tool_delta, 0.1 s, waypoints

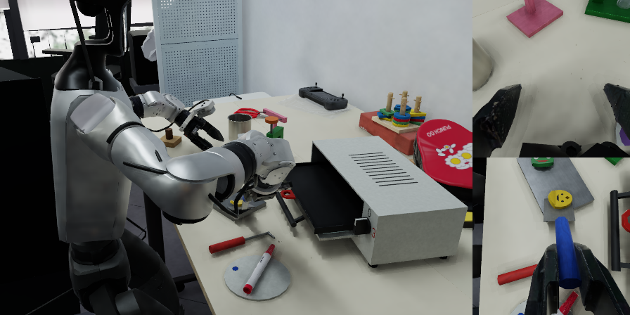R 30 417 723, -18 75 64, 96 -2 29, 15. L -53 478 1115, 79 58 -18, -22 1 -98, 83. Camera 510, 0 42 91, 100 0 0

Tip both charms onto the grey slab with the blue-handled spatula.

R504501498499493503485 L500500500
